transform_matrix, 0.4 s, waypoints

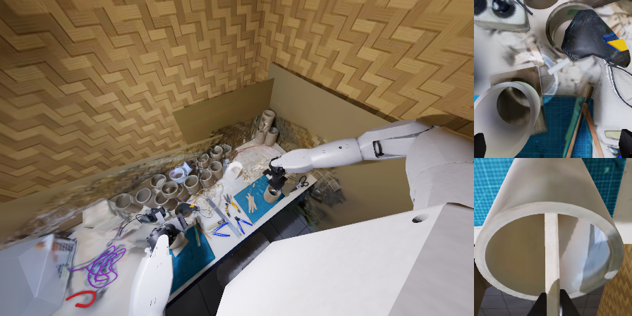R 291 -364 159, -30 -1 -95, 0 -100 1, 9. L 442 213 229, 42 0 -91, 0 -100 0, 89. Base. Head -35 56. Camera 184 14 944, 46 -33 -82, -58 -81 0
right matrix: 0.954 -0.004 -0.301 0.291 -0.008 -1.000 -0.012 -0.364 -0.301 0.013 -0.954 0.159; gripper: 0.009
left matrix: 0.910 0.000 0.415 0.442 -0.001 -1.000 0.002 0.213 0.415 -0.002 -0.910 0.229; gripper: 0.089
base: 0.000 0.000 0.000
head: -0.614 0.969

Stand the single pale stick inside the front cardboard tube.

right matrix: 0.944 -0.009 -0.329 0.293 -0.012 -1.000 -0.009 -0.363 -0.329 0.013 -0.944 0.139; gripper: 0.006
left matrix: 0.909 0.000 0.416 0.443 -0.001 -1.000 0.001 0.213 0.416 -0.001 -0.909 0.229
base: 0.000 0.000 -0.001
head: -0.614 0.971
